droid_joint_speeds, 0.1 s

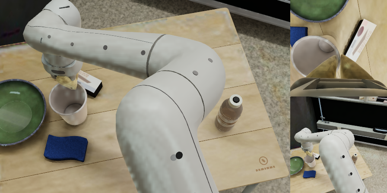R joints 32 49 35 65 -23 71 -23, 615 269 126, 0 0 -100, 100 -1 0, 9. Camera 155 23 1071, 42 4 -91, 9 -100 0

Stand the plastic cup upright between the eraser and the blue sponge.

[0.01, 0.05, 0.00, 0.01, -0.04, -0.06, 0.02, 1.00]
